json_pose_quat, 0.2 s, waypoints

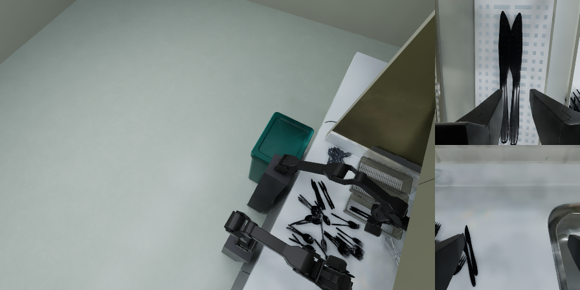R 353 -229 282, 78 -1 -63, -1 -100 0, 85. L 483 197 62, 12 17 -98, 4 -99 -17, 21. Camera -63 -363 1263, -23 37 -90, 85 52 0
{"right": {"position": [0.353, -0.229, 0.282], "rotation": [0.003, 0.903, -0.003, 0.431], "gripper": 0.085}, "left": {"position": [0.483, 0.197, 0.062], "rotation": [0.085, -0.994, -0.016, -0.064], "gripper": 0.021}}

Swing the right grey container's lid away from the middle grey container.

{"right": {"position": [0.353, -0.229, 0.283], "rotation": [0.003, 0.902, -0.003, 0.431]}, "left": {"position": [0.482, 0.219, 0.114], "rotation": [0.052, -0.993, -0.008, -0.108], "gripper": 0.063}}
